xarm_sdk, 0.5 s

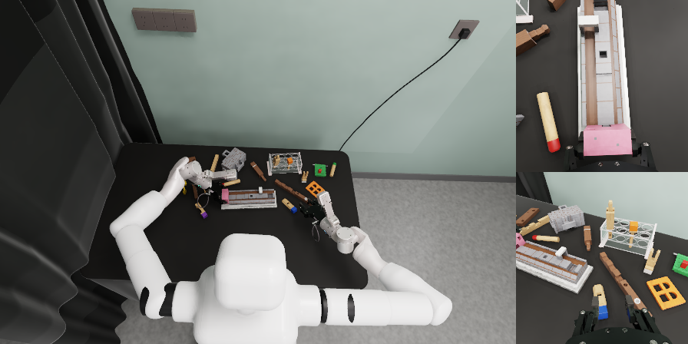R 450 -230 142, 78 45 -43, 50 -86 0, 35. L 513 133 61, 4 -50 -87, -100 -9 1, 56. Camera -137 -11 1309, 53 0 -85, 3 -100 3
right.set_servo_cartesian([449.7, -230.2, 142.0, 179.6, -64.8, 30.5])
right.set_gripper_position(422)
left.set_servo_cartesian([513.4, 133.4, 60.8, 179.4, -30.0, -84.6])
left.set_gripper_position(669)

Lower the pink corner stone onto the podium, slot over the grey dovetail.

right.set_servo_cartesian([449.6, -230.2, 141.9, 179.6, -64.8, 30.6])
right.set_gripper_position(431)
left.set_servo_cartesian([513.3, 132.9, 49.3, 179.3, -29.9, -84.6])
left.set_gripper_position(649)
